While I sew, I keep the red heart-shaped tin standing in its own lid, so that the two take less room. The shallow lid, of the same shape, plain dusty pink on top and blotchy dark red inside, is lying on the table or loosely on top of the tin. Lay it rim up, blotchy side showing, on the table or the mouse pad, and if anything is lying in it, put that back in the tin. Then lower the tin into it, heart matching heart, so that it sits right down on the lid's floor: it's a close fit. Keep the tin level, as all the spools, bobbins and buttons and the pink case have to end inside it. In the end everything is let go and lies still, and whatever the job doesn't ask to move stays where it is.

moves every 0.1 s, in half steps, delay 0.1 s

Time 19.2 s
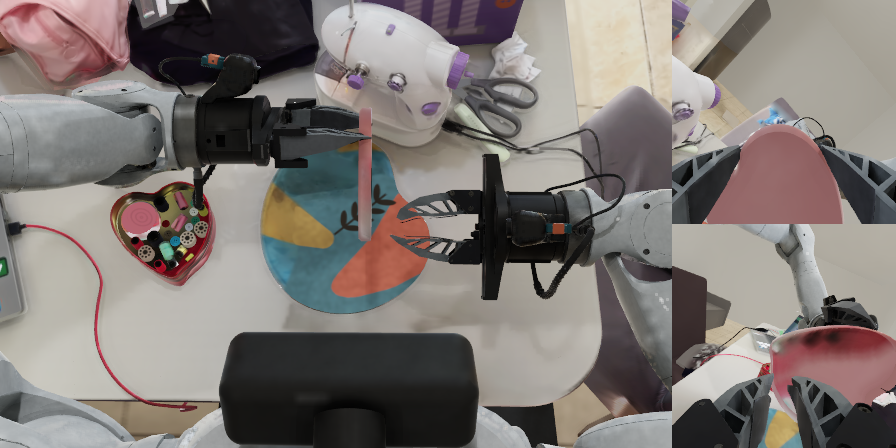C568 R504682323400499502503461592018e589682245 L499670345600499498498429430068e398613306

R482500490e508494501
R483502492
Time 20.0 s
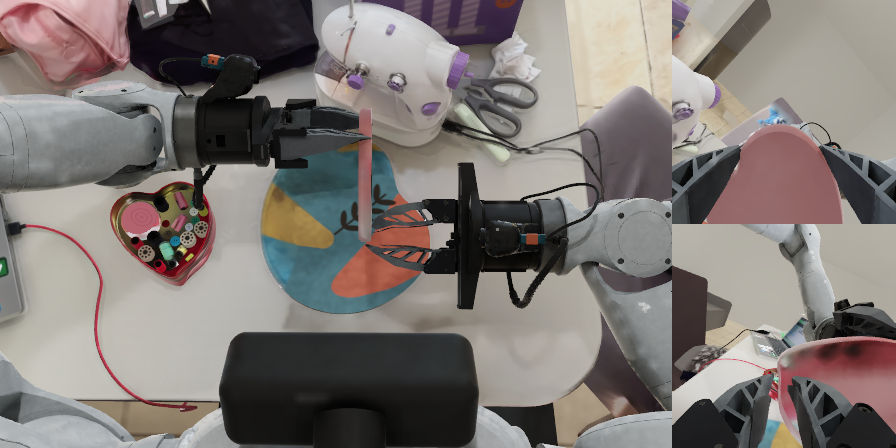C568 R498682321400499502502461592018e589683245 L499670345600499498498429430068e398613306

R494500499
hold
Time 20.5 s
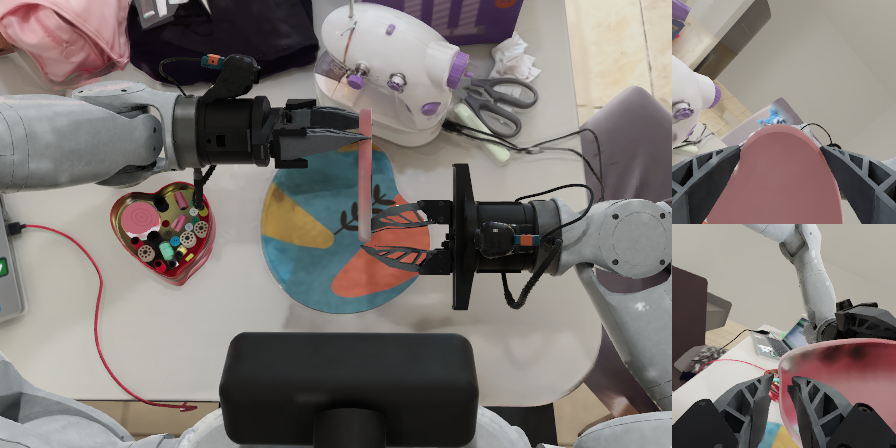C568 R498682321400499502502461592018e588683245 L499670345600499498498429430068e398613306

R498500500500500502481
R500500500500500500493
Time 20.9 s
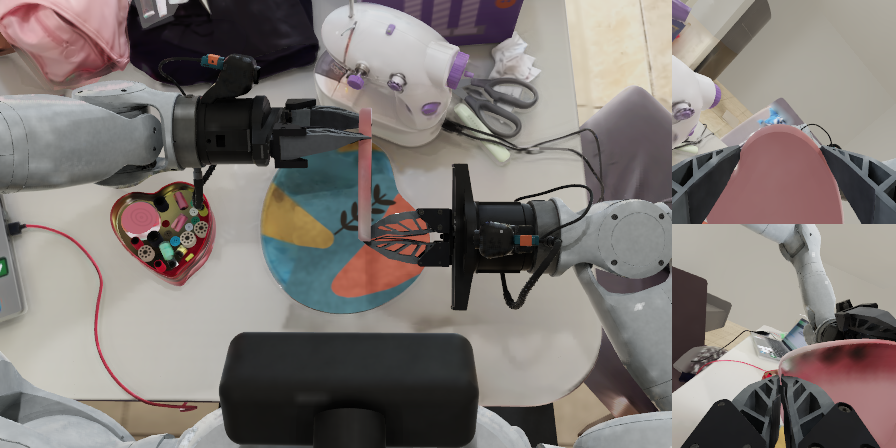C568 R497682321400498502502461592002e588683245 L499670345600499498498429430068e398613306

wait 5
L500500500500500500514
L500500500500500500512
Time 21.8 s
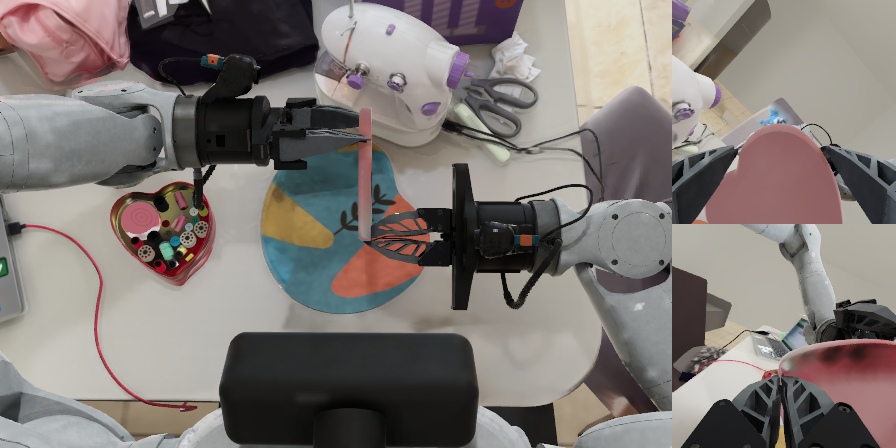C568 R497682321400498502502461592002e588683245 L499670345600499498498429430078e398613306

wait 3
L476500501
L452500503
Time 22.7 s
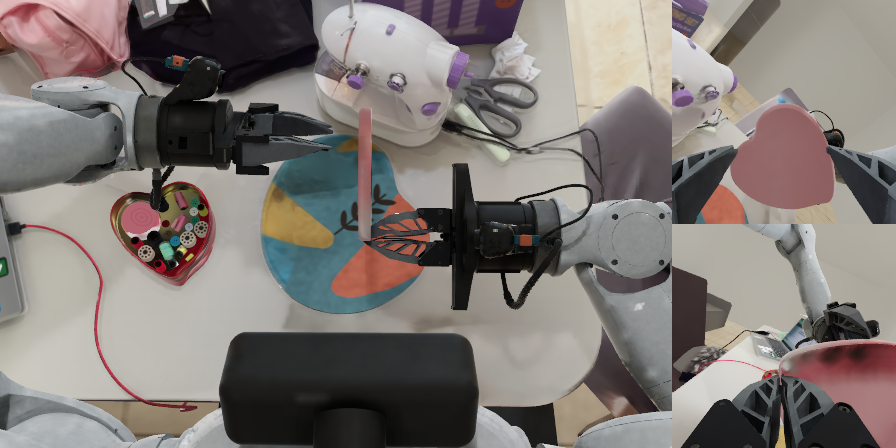C568 R497683321400502502501461592002e589682246 L486674344599514497509429431078e393608299

R496518501504496469499 L448522491501498536500
R496524499503496465499 L448522491503498536500
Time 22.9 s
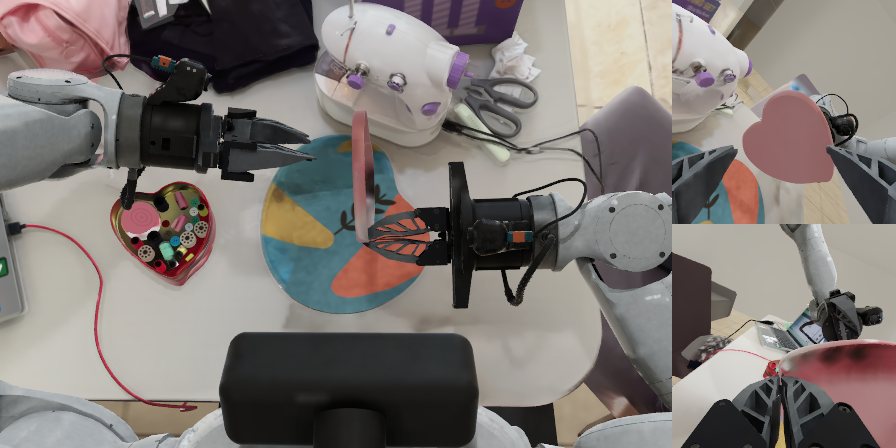C568 R497685321401513501496461592001e591681248 L481677343596528498518430431078e391603295

R496522501503496463499 L446522491503500536500
R494522499503496463499 L448522491501500536500e506450473
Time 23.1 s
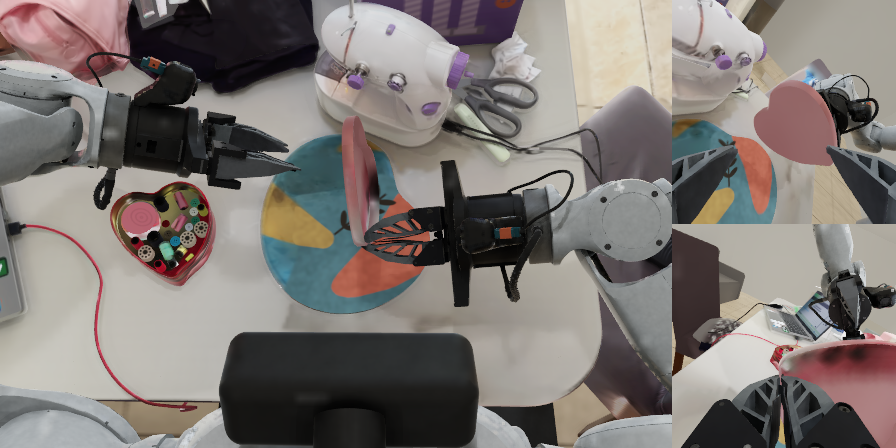C568 R497688322403526500490461592001e593679251 L476680341592540498527434430078e391599292

R494522499505496463499 L449524493501498538500
R494520499505494465499 L448524491501498538500
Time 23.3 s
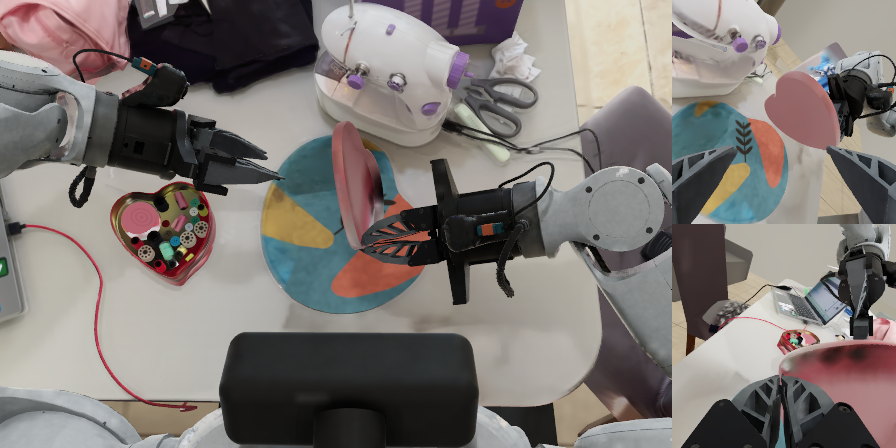C568 R497691322408539500484462591001e594678254 L470683341585552498537438431078e392594289

R494520501503494465499 L448524489501500538500
R494520501503496463499 L448524489501500538500
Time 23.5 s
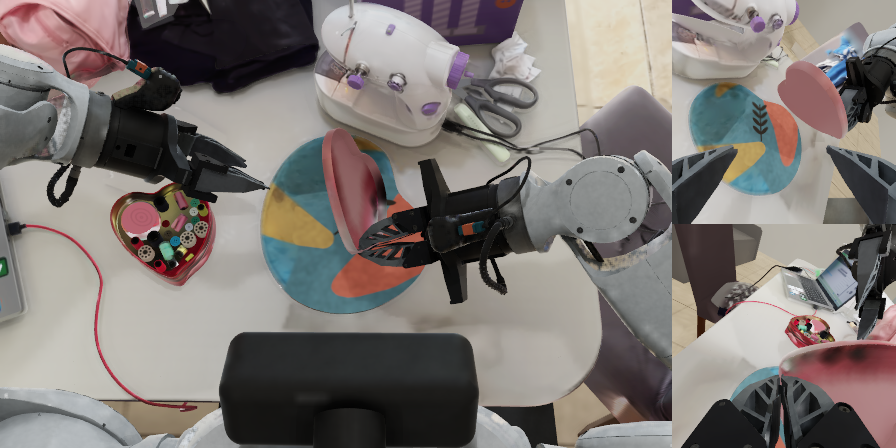C568 R496693322414551499477464591001e595677259 L465686339577564498545444431078e393590287

R494520501505496463499 L448524489501500536500
R494520501505494465499 L448526489501500536500
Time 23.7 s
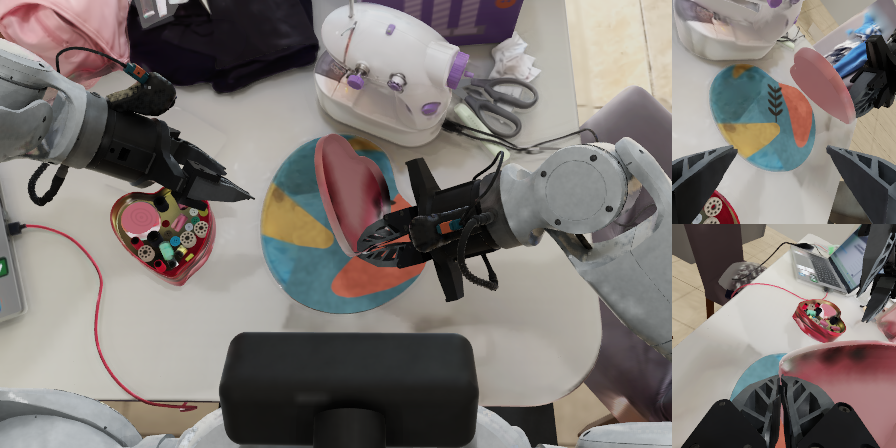C568 R496696322422563499472467590001e594676264 L460689338568574498552450431078e396586286

R492520501503494465499 L448526489501500538500
R492520501503494463499e497468577 L450524489501500538500
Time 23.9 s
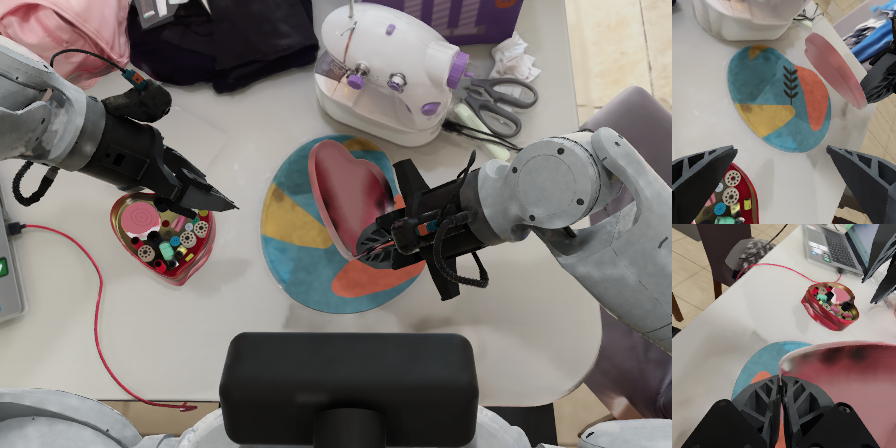C568 R496699322431572498467470590001e594674271 L454692337557582499559458431078e399582286

R492518501503494463499e496458583 L450524489501500538500
R496522503505494463499 L448526487501500536500
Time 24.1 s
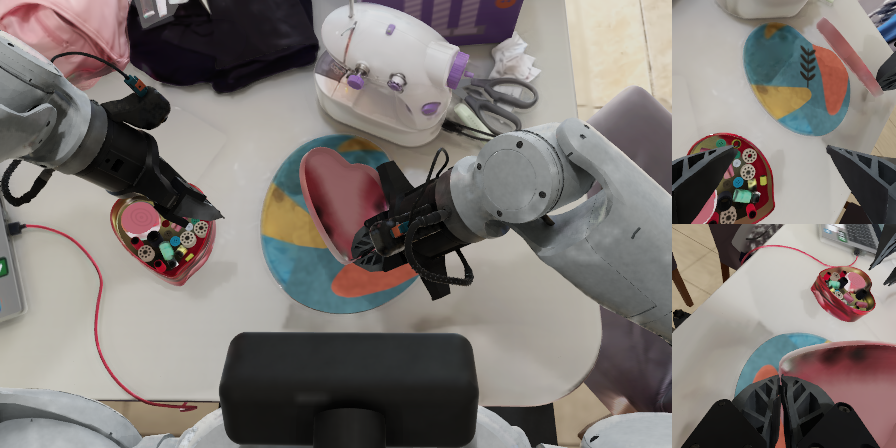C568 R496702322444583498461476589001e592670280 L447696336542591499565470430078e403578286

R494522503505494463499 L450526487501498536500
R492522501503494463499e469458583 L450526487501498538500
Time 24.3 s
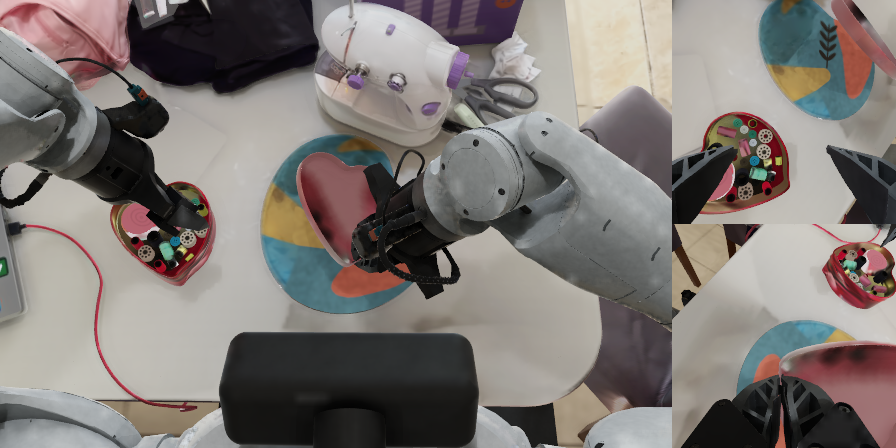C568 R496704322453588498457479588001e590668286 L443698335532595500568477431078e405576286

R492520503503496463499e468446585 L450524487501500536500
R499522506505496461499 L452524487499500536500
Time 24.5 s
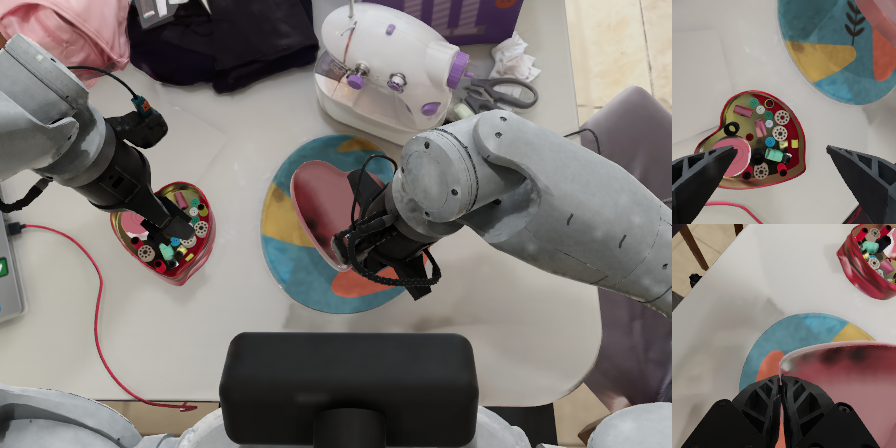C568 R495706322465594498454485588001e587664294 L438700334519598501571487431078e409574288

R497522505505494463499 L458524488499500533500
R494522503503494463499 L466520489500502526500
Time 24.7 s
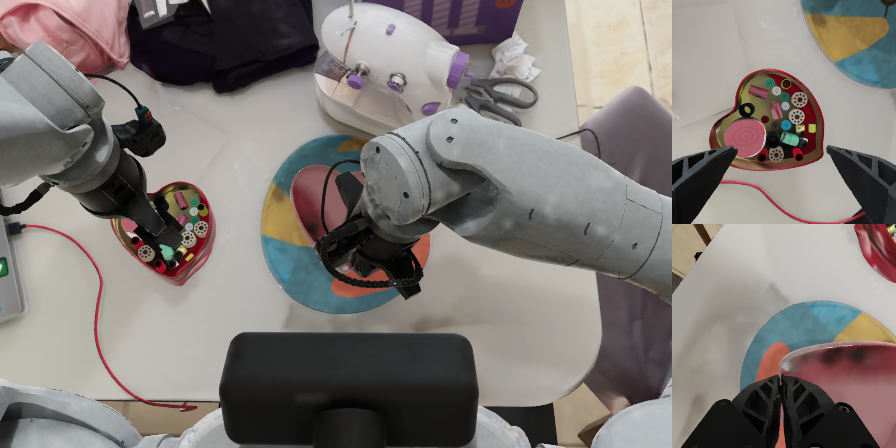C568 R495709323478597499451490587001e582658302 L433703333506600501572496431078e413573289

R497524506503496463499e442418575 L483512492500500514500
R501524508505496465499 L497504494
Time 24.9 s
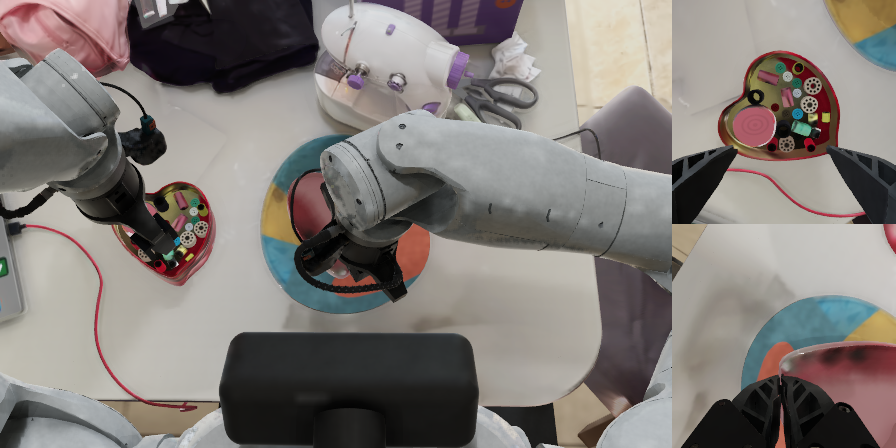C568 R494711322490600499450496586001e576652309 L430704332500600501572500431078e415573291

R503516508503496479499
R501514504501498492499
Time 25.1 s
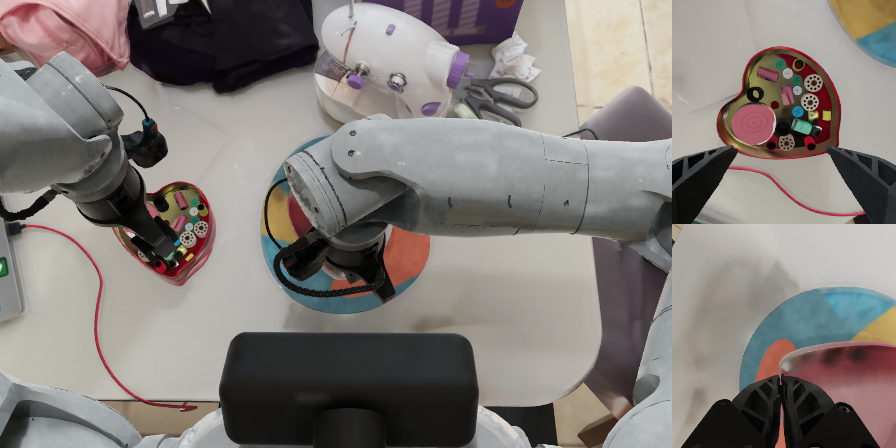C568 R495713323499600500448499585001e572648313 L431704332500600500572500431078e415573291

R500516502e495478509
R500518500e497474508
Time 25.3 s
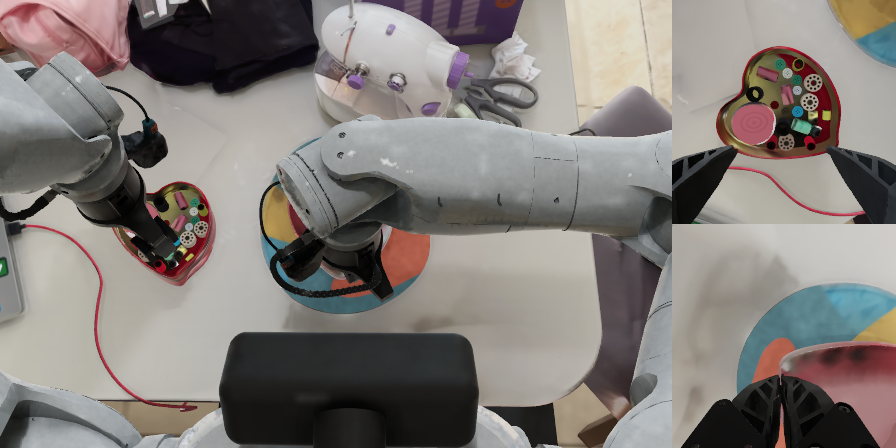C568 R494715323499600499448500586001e571646314 L431704332500600500572500431078e415573291

R505514503
R502514502
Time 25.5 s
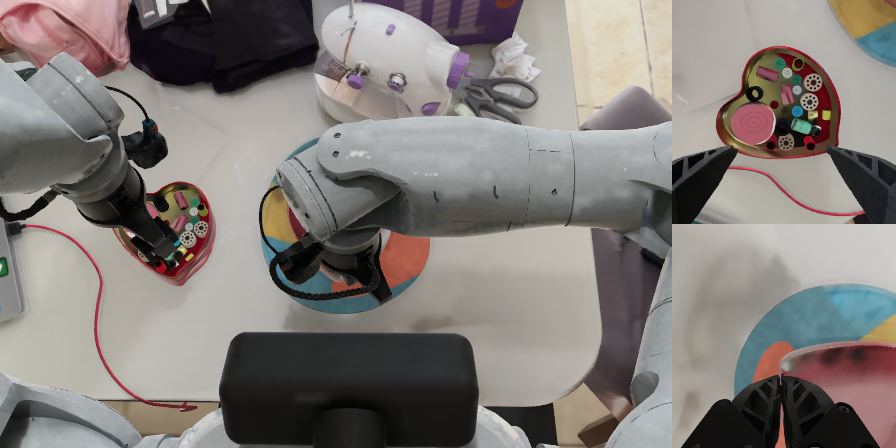C568 R495716324500600500448500586001e571644314 L431704332500600500572500431078e415573291

R500514500
R500516498e497480506
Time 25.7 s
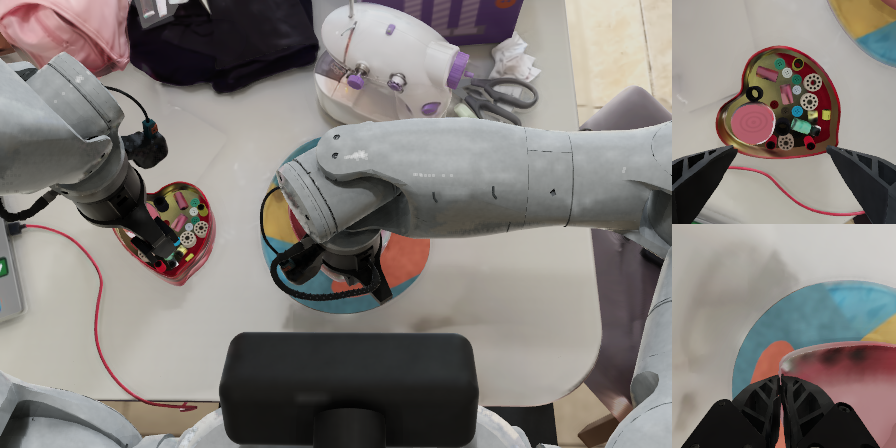C568 R495717324500600500448500586001e571644314 L431704332500600500572500431078e415573291

R500514498e497474508
R505504505
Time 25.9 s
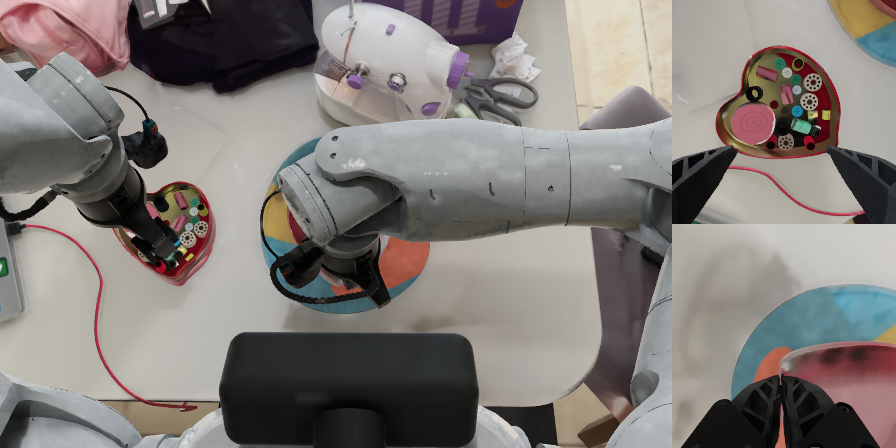C568 R494718323499600500448499586001e570642315 L431704332500600500572500431078e415573291

R504502501
R502504500
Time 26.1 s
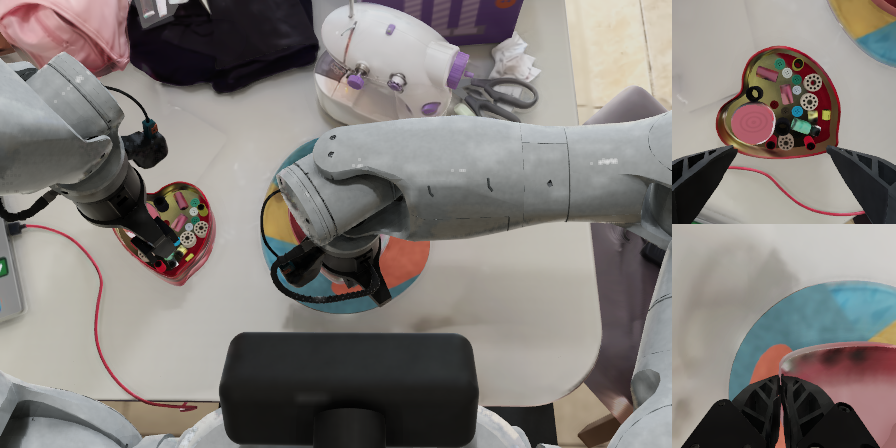C568 R494718324499600500448499586001e570642315 L431704332500600500572500431078e415573291

hold
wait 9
R502502498500500500514 L506502497500500500460
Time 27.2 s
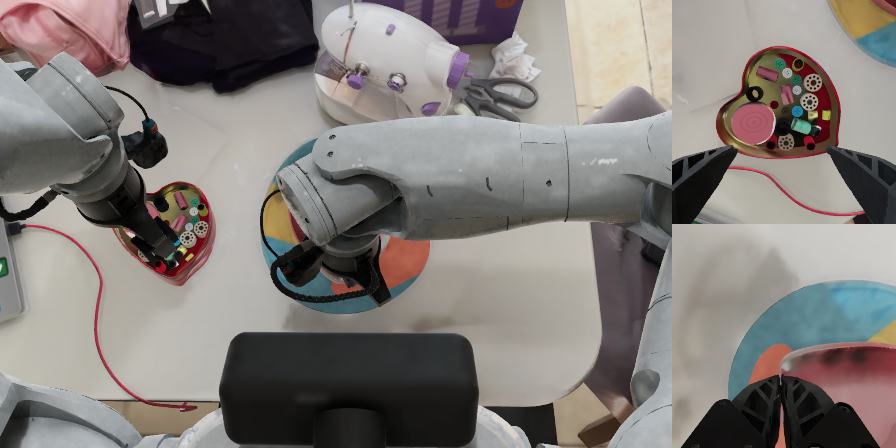C568 R494718324500600500448500586001e570642315 L431704332500600501572500431078e415573291

R502502498500500500513 L512502496500500500460
R502500498500500500509 L519504493500500498460
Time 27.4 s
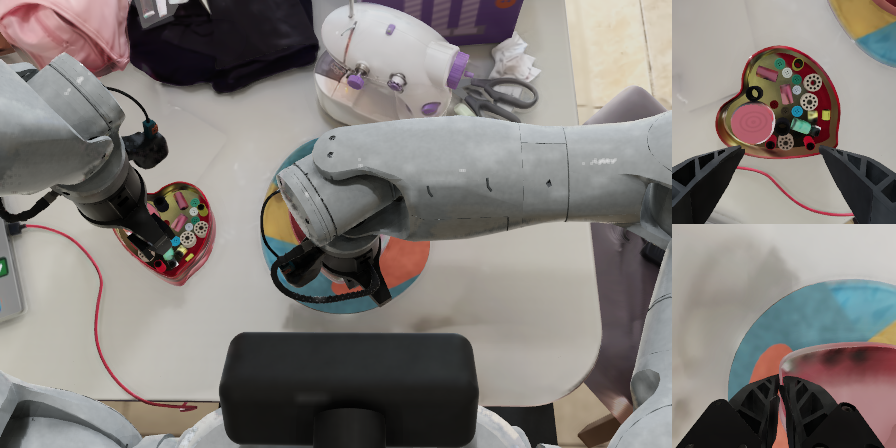C568 R495719323500600500448500586013e570642315 L431704332500600501573501431046e416573291

Re499482504 L523506491498500498465
R502474500e503462508 L525508488498500500478
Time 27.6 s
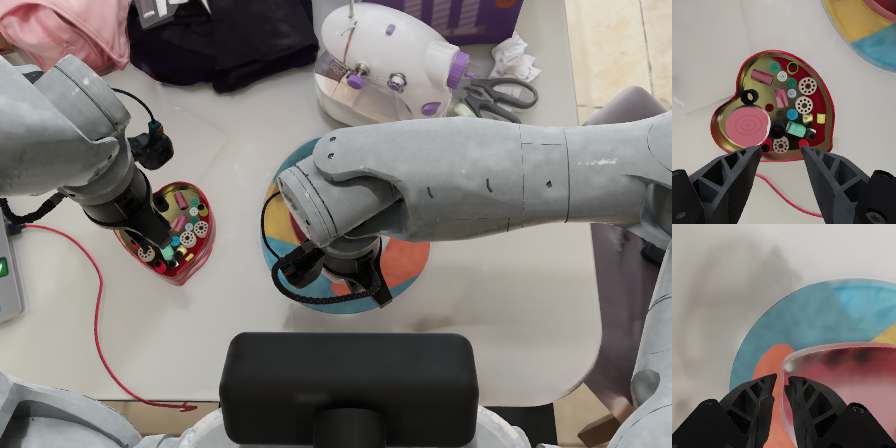C568 R495719323499600499449500586013e570640316 L433705331500600500573500432020e416573292

R506448503 L525508490500500500491
R530452500 L527508488
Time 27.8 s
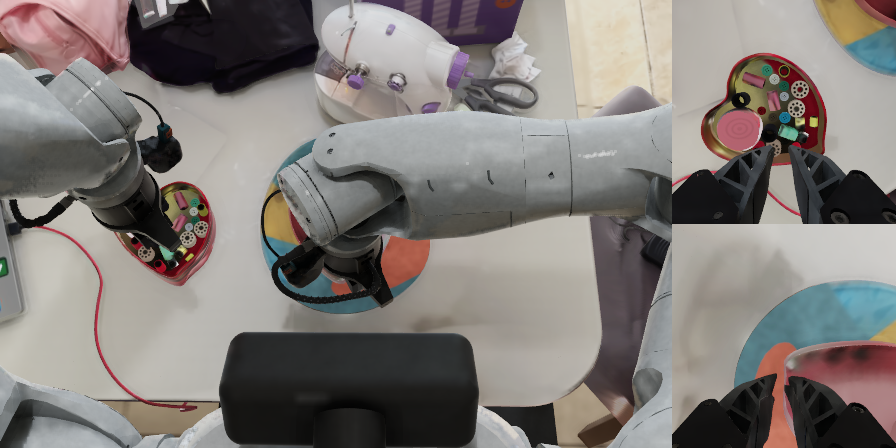C568 R495714323500600500448500586013e572637316 L436705330500600501573500432012e417573292

R552468495 L527508488
R565480491 L527506490
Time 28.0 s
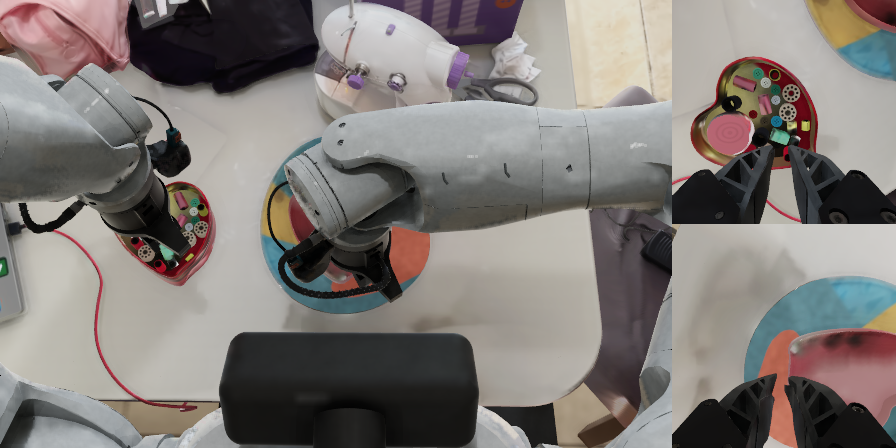C568 R500711323500600501448499586013e576634314 L438706329500600501573500432012e418573293

R565484489e560460469 L525506490
R567484489e560458465 L525508490
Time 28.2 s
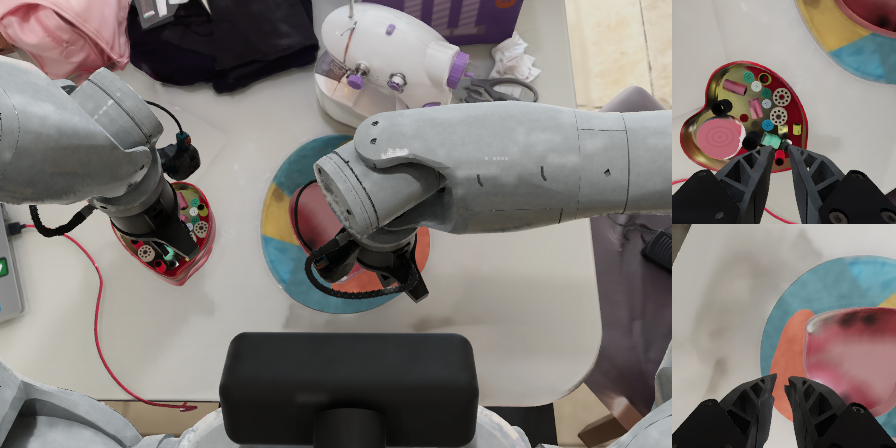C568 R507710321499600500448500585013e582631311 L440706329500600501573500432012e419573294

R570484492 L527510488
R567486491 L523514489
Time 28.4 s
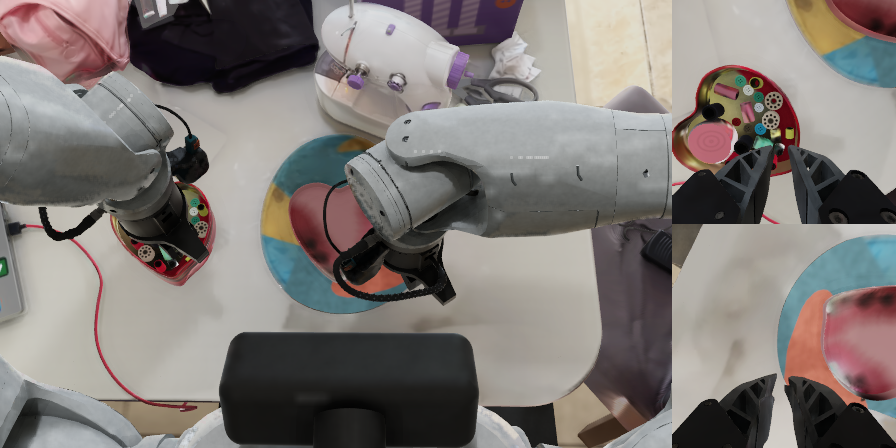C568 R514708321500600500448500585013e588628307 L443707328500600501573500432012e420573295

R567486489 L519520491498500500500
R565484489 L511524494
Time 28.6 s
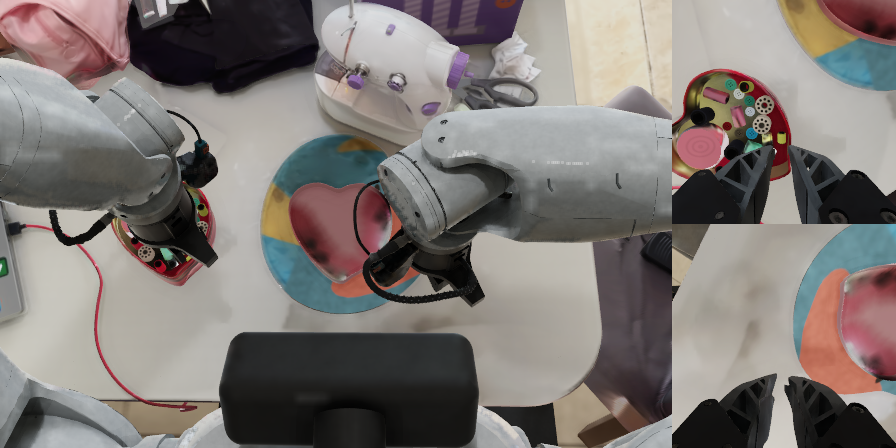C568 R521707319500600500448500585013e594626302 L444709327500600500574500432012e421574296

R565484489e552472442 L508524497
R565486489e550472438 L504520499
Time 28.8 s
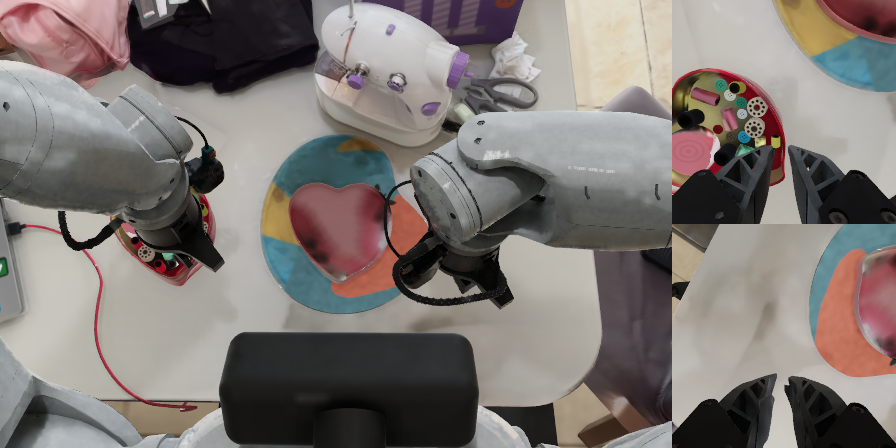C568 R528705318500600500448500585013e600624296 L445711327500600500574500432012e422575298

R565486491 L502518500
R565484489 L502510502
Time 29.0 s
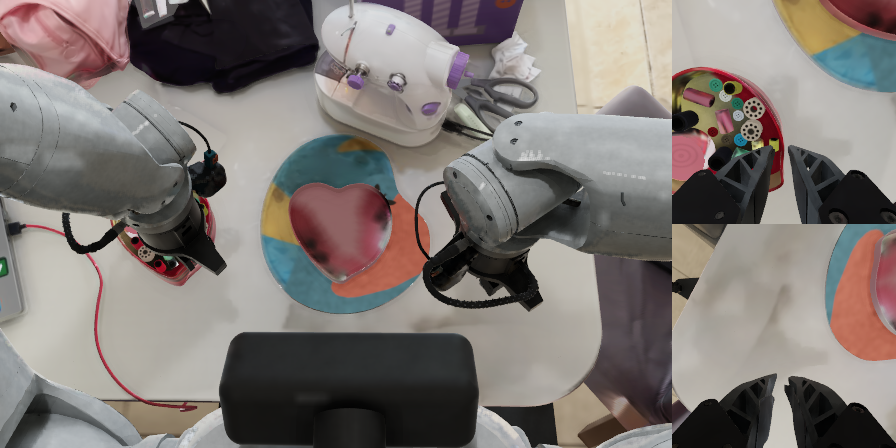C568 R536704317500600500448500585013e606622288 L445713326500600500574500432012e422576300

R561484489 L502504500
R535490493
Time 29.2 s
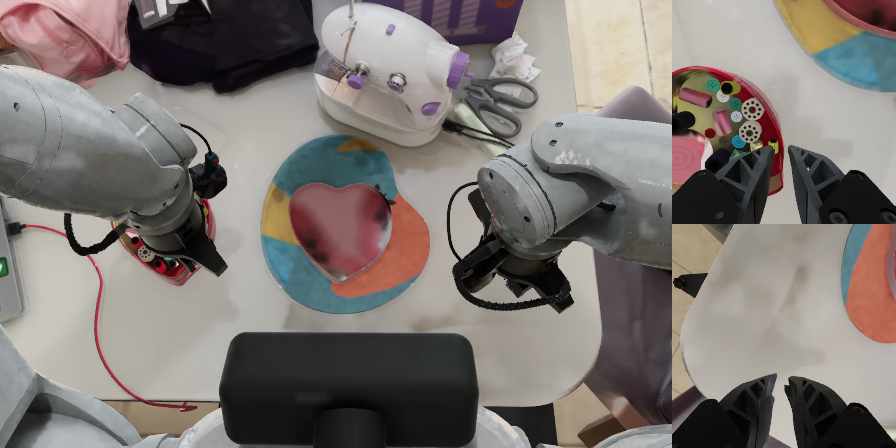C568 R541703316501600500448500585013e609622283 L445713326500600500574500432012e422577300

R529492494
R531492494
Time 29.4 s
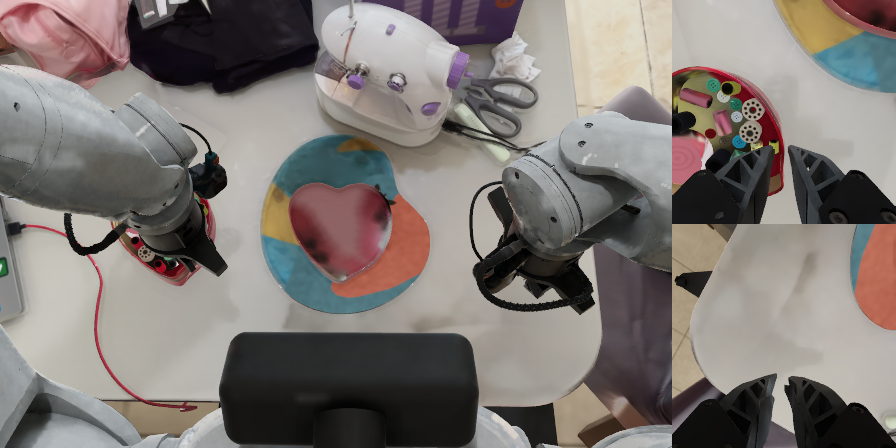C568 R546702316501600500448500585013e611622278 L445713326500600500574500432012e422577300

R531492494
R523494495
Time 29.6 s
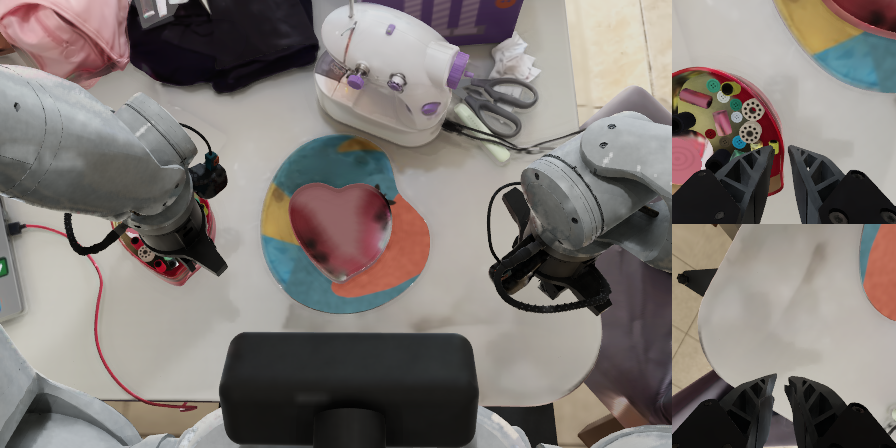C568 R549701315501600500448500585013e613622274 L445713326500600500574500432012e422577300

R518496496
R512496496e505490481
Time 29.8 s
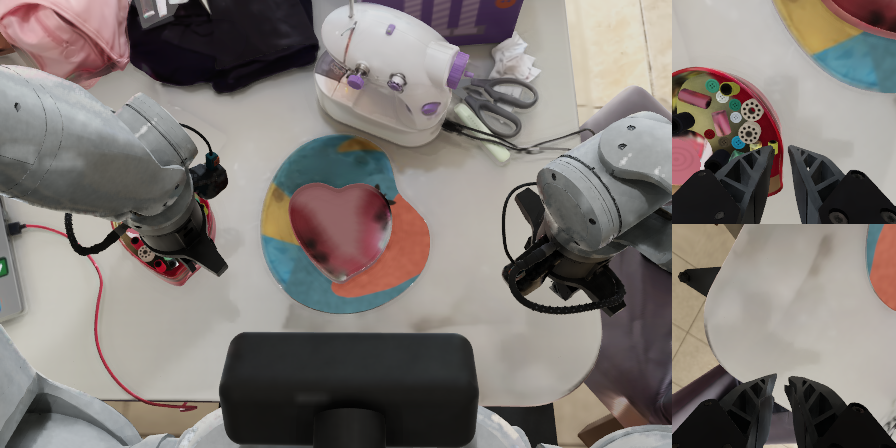C568 R551701315501600500448500585013e614622271 L445713326500600500573500432012e422577300

R510496497e504488485
R508494499
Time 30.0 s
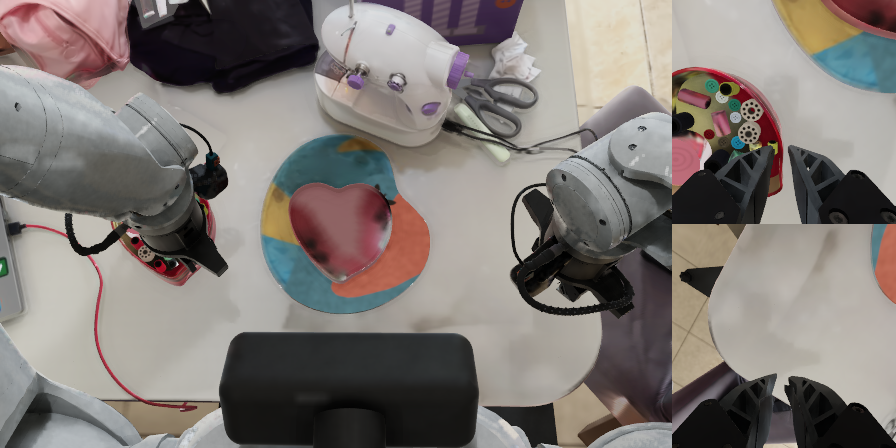C568 R553701315501600500448500585013e614621270 L445713326500600500573500432012e422577300

R506496497
R506496497
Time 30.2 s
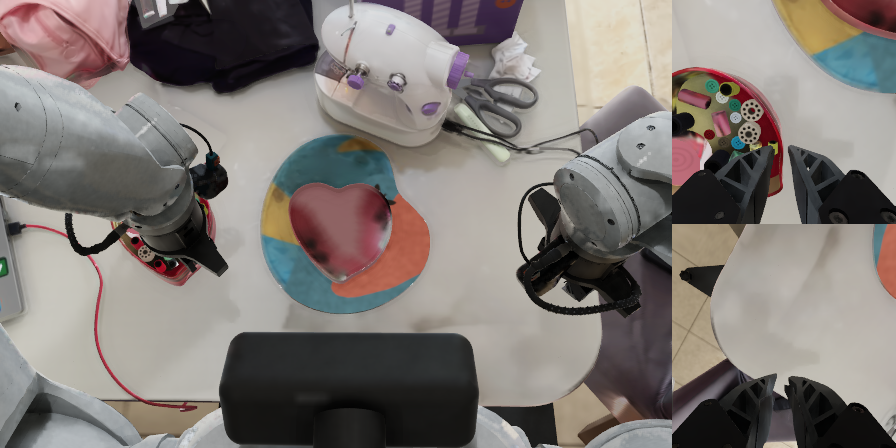C568 R554700315501600501448500585013e614621269 L445713326500600500573500432012e422577300

R506496497
hold
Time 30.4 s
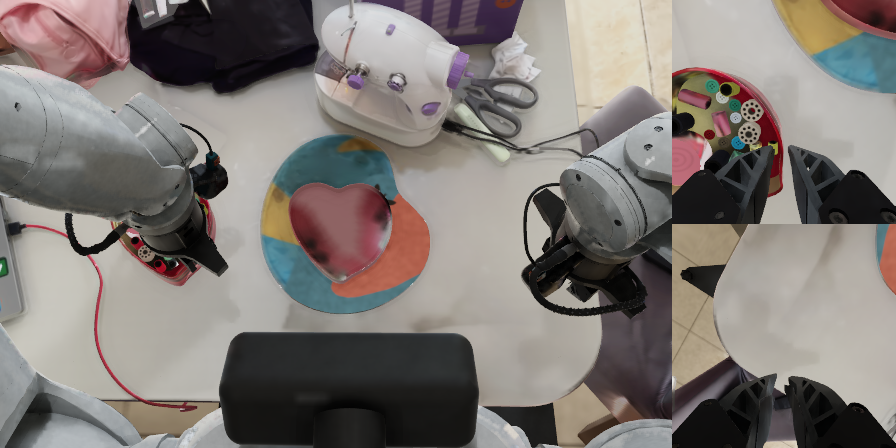C568 R555700314501600500448500585013e615622267 L445713326500600500573500432012e422577300

hold
R496500499
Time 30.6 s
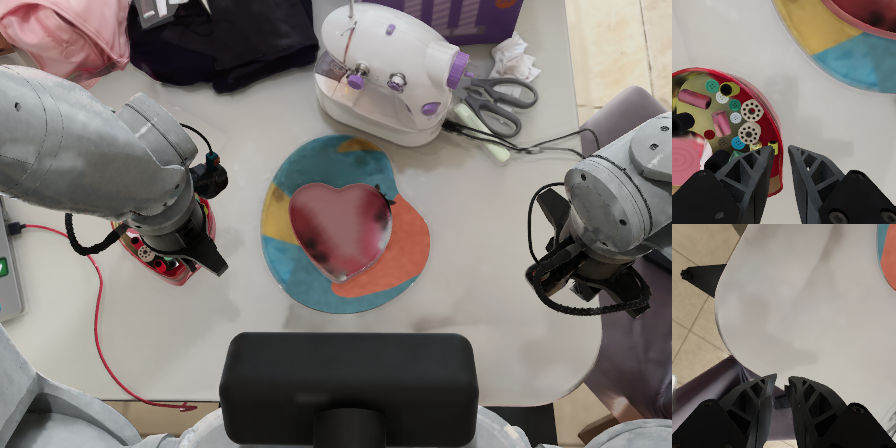C568 R555700314501600500448500586013e615622267 L445713326500600500573500432012e422577300

R496500499
R496500499
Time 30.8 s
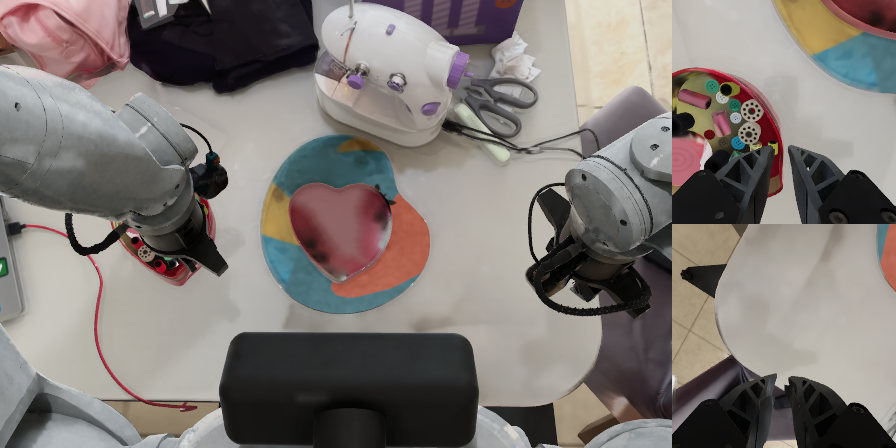C568 R555700314500600500448500586013e615622267 L445713326500600500573500432012e422577300

hold
hold
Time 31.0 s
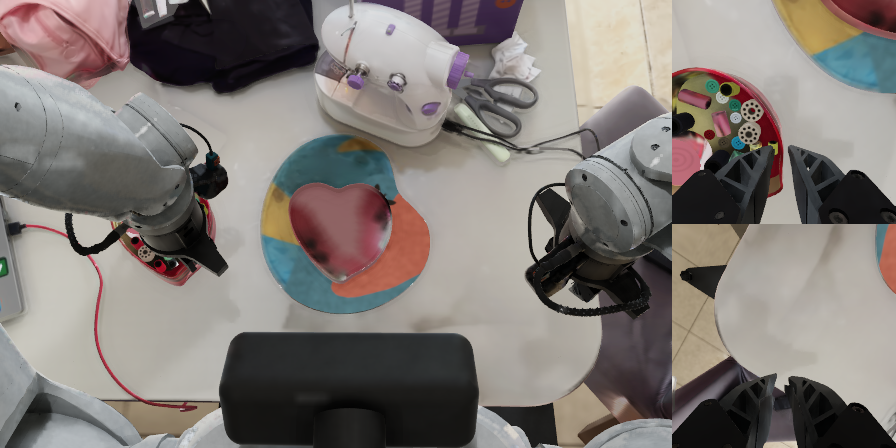C568 R555700314500600500448500586013e615622267 L445713326500600500573500432012e422577300

hold
hold
L500500500500500500489
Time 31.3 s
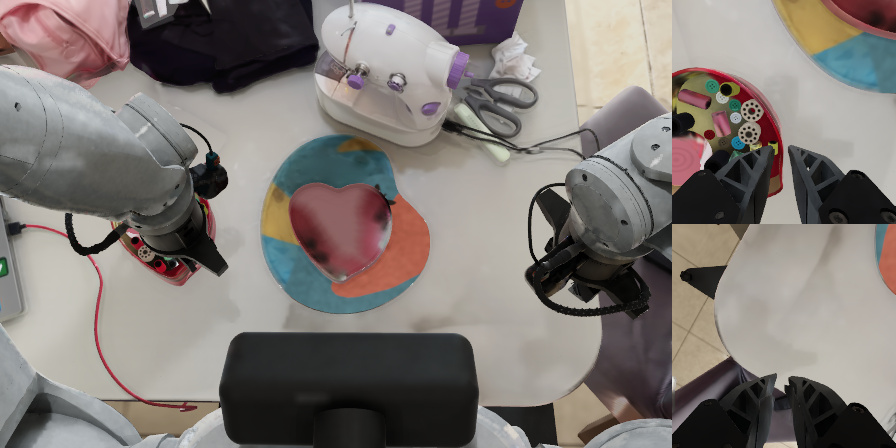C568 R554700314500600500448500586013e615622267 L445713326500600500573500432012e422577300

L500500500500500500489
hold
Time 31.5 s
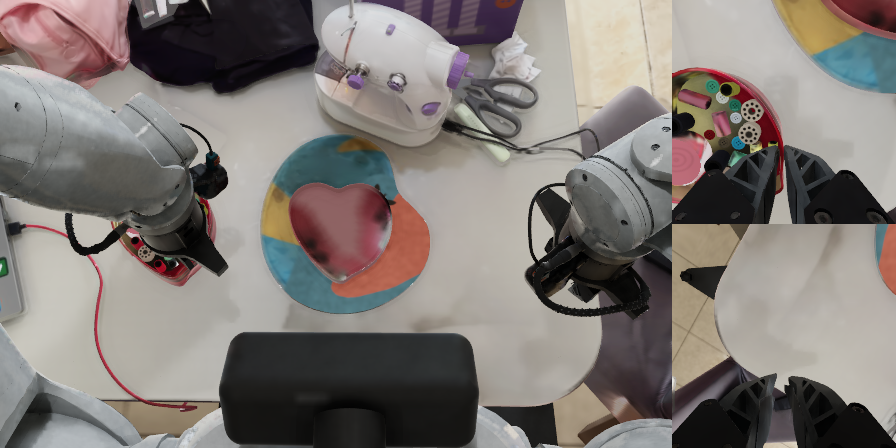C568 R554700314500600500448500586013e615622267 L445713326500600500573500432002e422577300

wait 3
L502478502
L504454501
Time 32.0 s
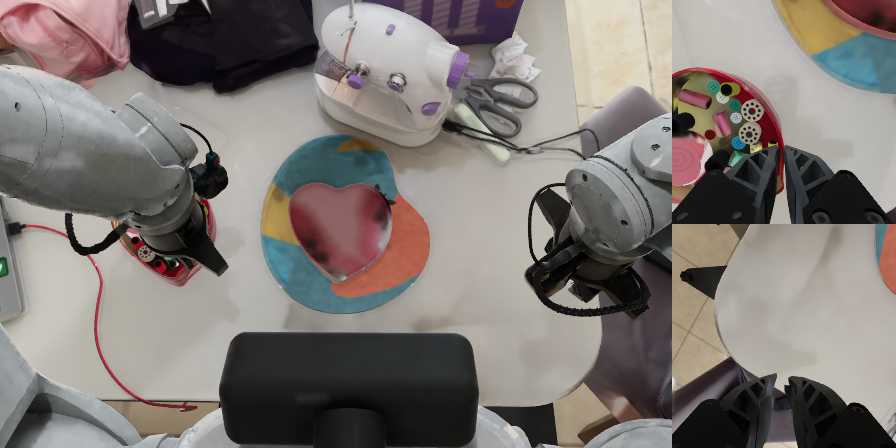C568 R554700314500600500448499586013e615622267 L445712326500600499574499432002e422575299

L529456508502506500499
L552472509502512500499
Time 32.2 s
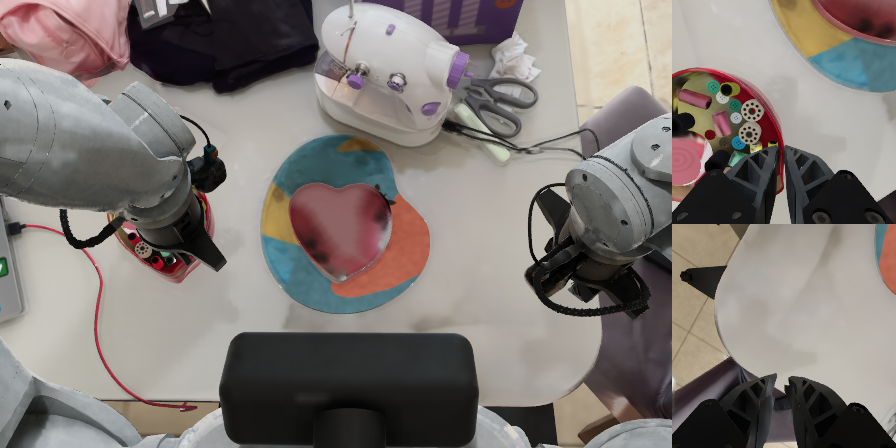C568 R554700314500600500448499586013e615622267 L447707327500600500573500431002e423573297

L566486507502516498499
L568492509500516498499
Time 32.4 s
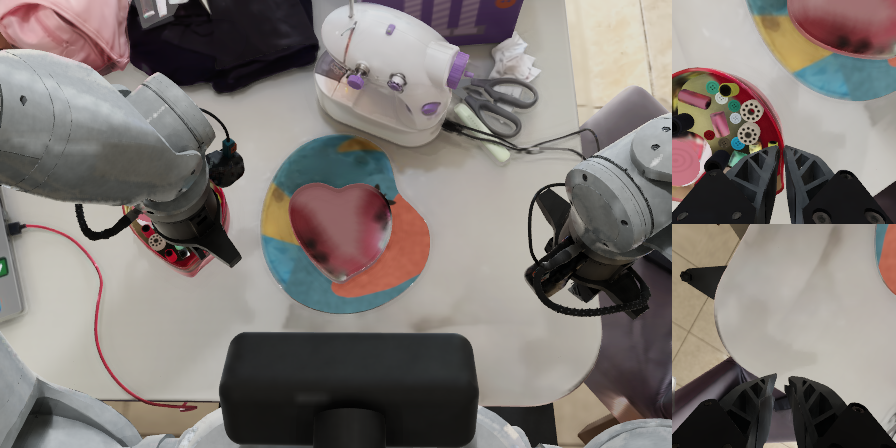C568 R554700314500600500448499586013e615622267 L454706328500600500569500427002e426573297

L568496507500516500499
L566498507500514500499
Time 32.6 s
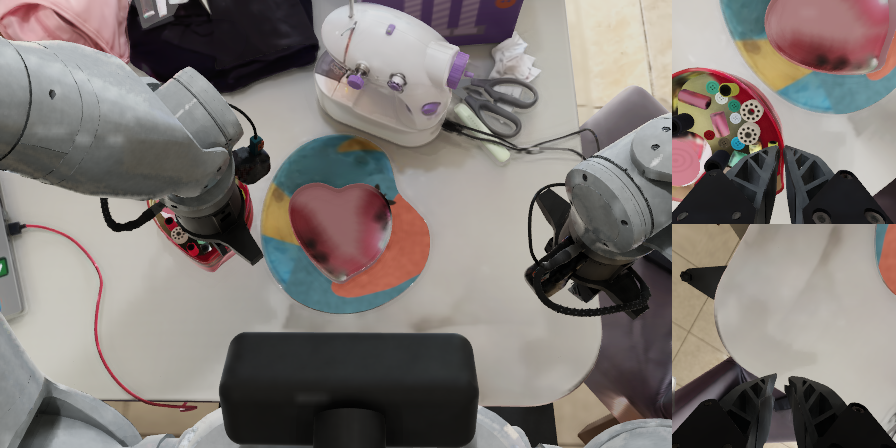C568 R554700314500600500448499586013e615622267 L461705328501600500565500424002e430573299

L541498504500508500499
L533498505500508500499
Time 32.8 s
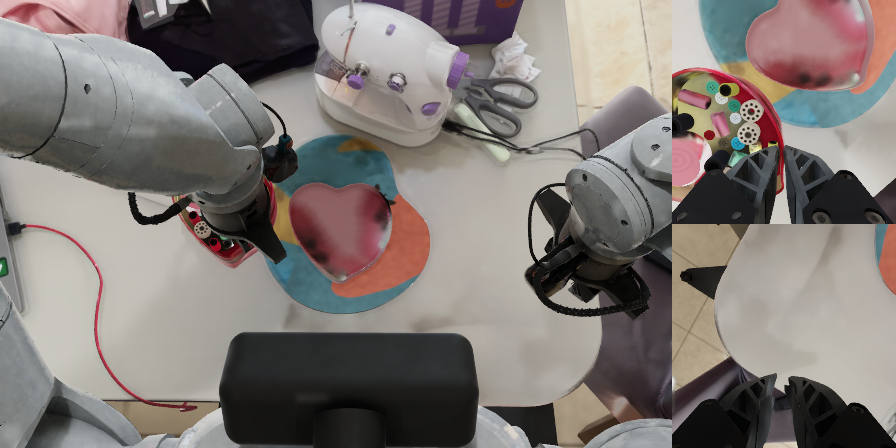C568 R554700314500600500448499586013e615622267 L466705329501600500562500421002e434573300

L533498505500508502499
L537498503500508500499
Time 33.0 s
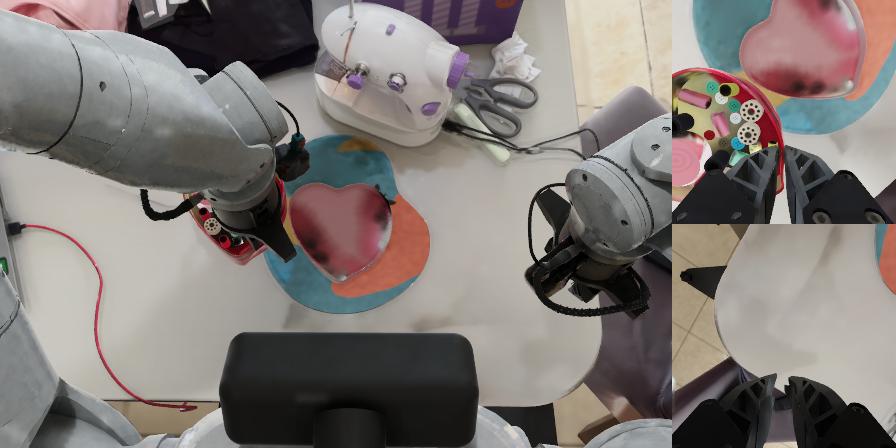C568 R554700314500600500448499586013e615622267 L469705329500600500560500420002e436573301

L529500502500508500499
L522500501
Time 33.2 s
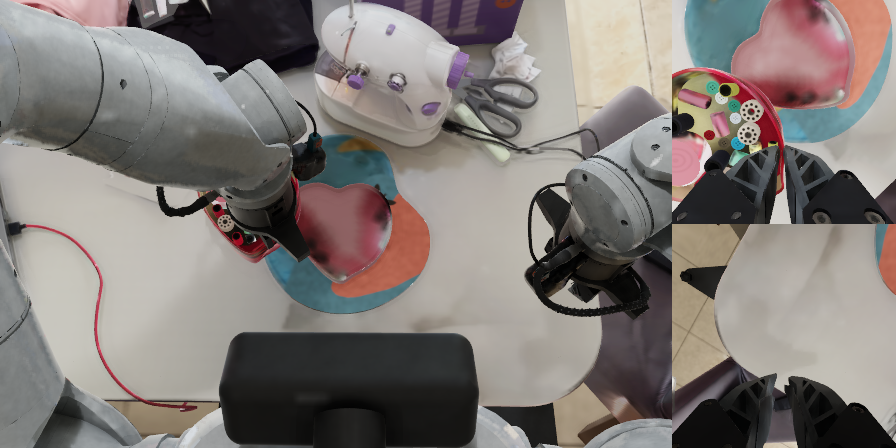C568 R554700314500600500448499586013e615622267 L472705330500600500557500418002e438574302

L518500501500504500499
L516498502
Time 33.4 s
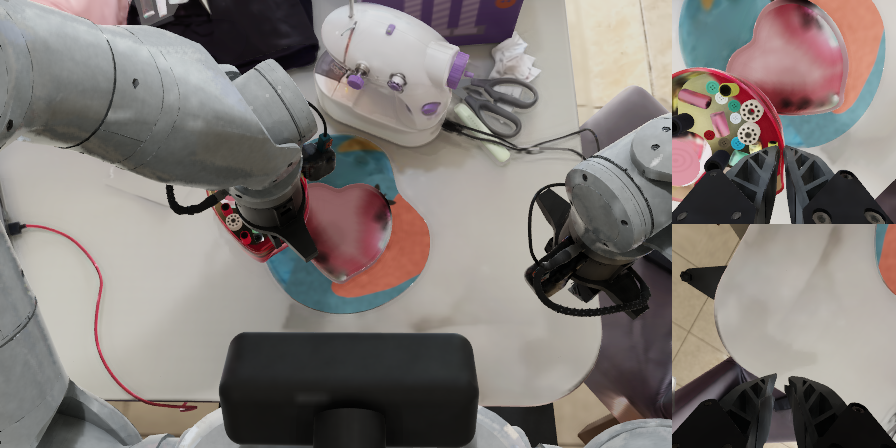C568 R554700314500600500448499586013e615622267 L474705330500600500557500418002e439574302

L514498502500504500499
L514498502
